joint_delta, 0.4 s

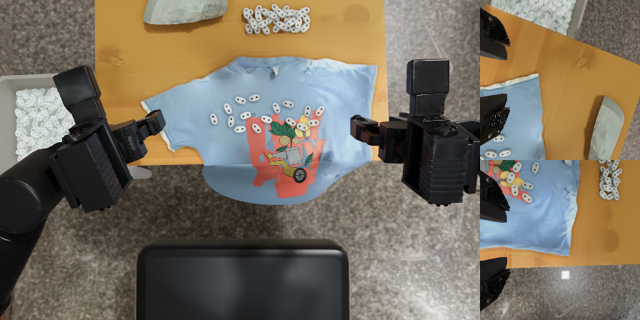R joints -15 -37 10 -110 -121 72 -85, 410 -244 108, 36 4 -93, 4 -100 -3, 45. L joints -13 36 -20 -119 117 40 90, 408 191 109, 36 1 -93, 28 -95 10, 44. Camera 307 -5 907, 4 1 -100, -1 -100 -1

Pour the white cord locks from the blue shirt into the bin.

R351496649702422492473489 L334533308644613352501490
